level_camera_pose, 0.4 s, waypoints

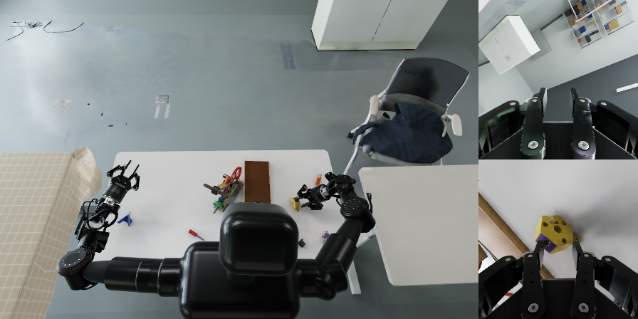R 319 1209 538, -47 88 10, 67 42 -61, 41. L -435 987 603, 32 -1 95, -82 -50 27, 33. Camera 1267, 1 84 54, 100 -2 0
R580802385453588510567542439041 L391747401532499595418450527033

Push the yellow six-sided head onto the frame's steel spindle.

R578802386474596500595526480040 L391747401532499595418450528034
